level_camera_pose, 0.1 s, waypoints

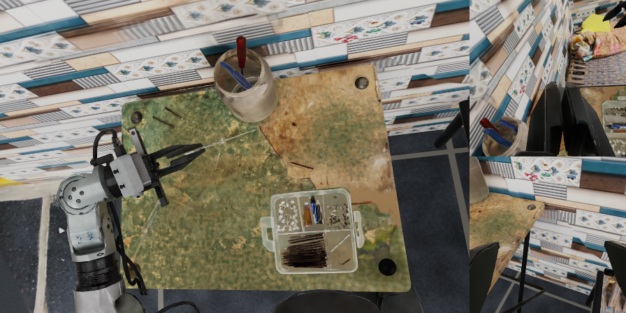R 267 677 101, -41 28 87, 91 6 42, 82. L -190 513 148, 92 19 35, 27 35 -90, 2. Camera 870, -25 94 25, 97 25 0
R567669275459528587591506542082 L452628287592519535527535410002

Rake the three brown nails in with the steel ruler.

L443625296582519554551521416000
